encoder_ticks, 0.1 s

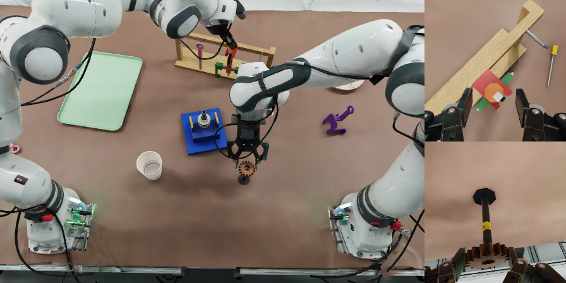R joints 31 17 23 -131 31 114 40, 122 -125 115, -71 -1 -70, -6 -99 8, 57. L joints -22 35 -30 -89 16 148 8, 558 -63 253, 24 -41 -88, -88 -48 -2, 51. Camera -262 6 1100, 44 -1 -90, 1 -100 2
2397,2240,2306,562,2402,3348,2501,57,1799,2445,1706,1034,2231,3733,2137,51

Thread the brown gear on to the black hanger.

2397,2235,2306,556,2403,3351,2501,17,1803,2445,1701,1032,2226,3732,2144,51
